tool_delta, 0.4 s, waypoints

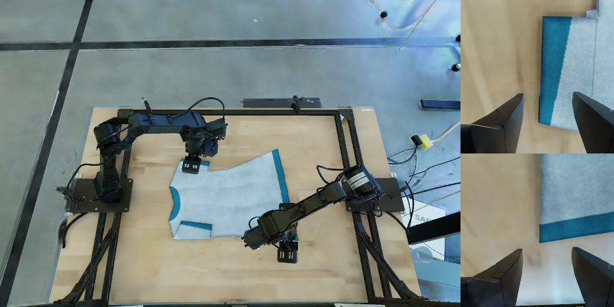R 227 1000 145, 43 90 -3, 10 -1 100, 38. L -132 1004 441, -12 99 -1, -10 -2 -99, 38. Camera 1049, 1 91 41, 100 -1 0

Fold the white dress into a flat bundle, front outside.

R511499524500499500500 L503501526501500503501
